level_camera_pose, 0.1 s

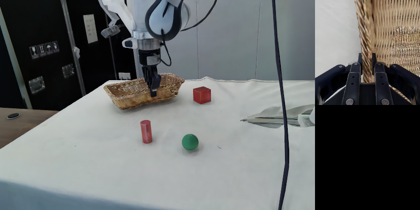R -45 288 827, -4 99 11, -35 -12 93, 18. Camera 352, -3 38 92, 100 9 0
R489572457496599511465488593018

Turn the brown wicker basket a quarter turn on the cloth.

R480571457499599512494488599000
